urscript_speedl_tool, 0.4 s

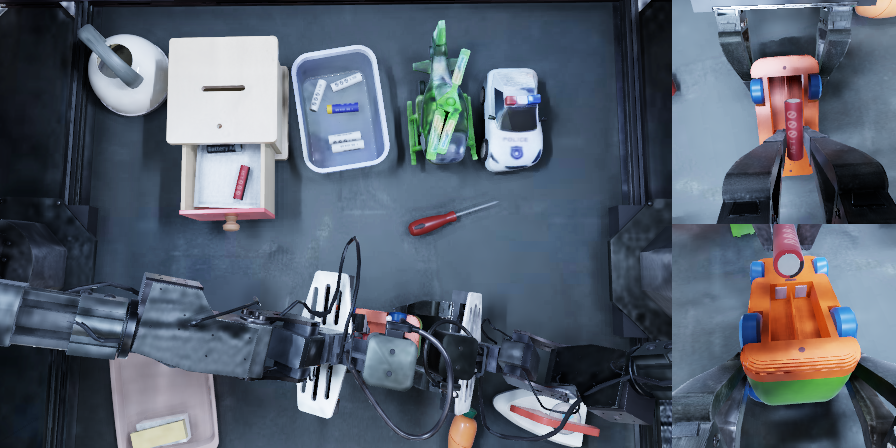R 60 703 -81, -82 55 14, 16 0 99, 60. L 10 632 -77, 47 88 -8, -13 -2 -99, 13. Camera 749, -4 99 11, 100 4 0

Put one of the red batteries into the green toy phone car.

speedl(in_tool([0.000, 0.000, 0.000, 0.00, 0.00, 0.00]), a=5) # right
rq_move(180) # right
speedl(in_tool([0.000, -0.001, 0.002, 0.00, 0.00, 0.00]), a=5) # left
rq_move(255) # left
